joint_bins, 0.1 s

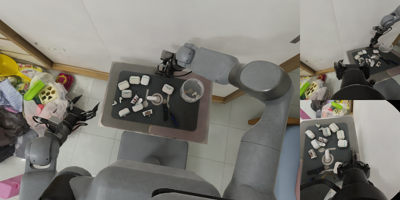R joints 30 81 -108 66 73 -23 -30, 528 16 25, 1 26 -96, 100 -8 -1, 13. L joints 119 -71 -70 -136 -25 30 30, 294 336 189, 78 -19 -60, -24 -97 -1, 88. Camera 158 34 1023, 21 4 -98, 16 -99 0

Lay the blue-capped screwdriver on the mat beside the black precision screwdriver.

125 126 132 127 124 126 127 0 128 128 128 128 128 128 128 255
